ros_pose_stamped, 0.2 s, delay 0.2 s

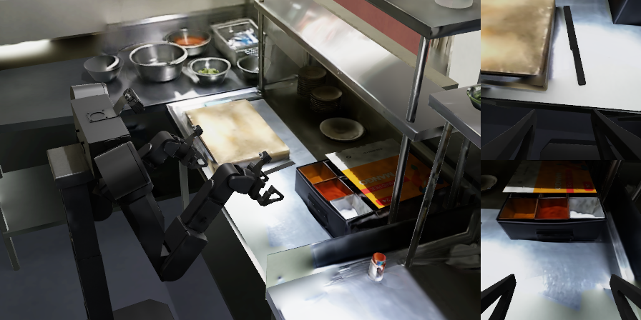R 567 -189 201, 85 -1 -52, -1 -100 0, 99. L 459 152 124, 75 4 -66, 6 -100 1, 59. Base. Camera -94 -1400 1248, 34 75 -56, 91 -41 0
right_pose: {position: {x: 0.5670, y: -0.1891, z: 0.2012}, orientation: {x: 0.872, y: -0.005, z: 0.490, w: 0.003}}
right_gripper: {position: 0.0993}
left_pose: {position: {x: 0.4593, y: 0.1516, z: 0.1241}, orientation: {x: -0.911, y: -0.030, z: -0.411, w: 0.008}}
left_gripper: {position: 0.0592}
base: {forward: 0.0000, left: 0.0000, turn_left: 0.000}

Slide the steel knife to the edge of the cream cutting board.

right_pose: {position: {x: 0.5671, y: -0.1891, z: 0.2013}, orientation: {x: 0.871, y: -0.005, z: 0.491, w: 0.003}}
left_pose: {position: {x: 0.4593, y: 0.1513, z: 0.1241}, orientation: {x: -0.911, y: -0.030, z: -0.411, w: 0.008}}
left_gripper: {position: 0.0601}
base: {forward: 0.0193, left: -0.0030, turn_left: 0.000}
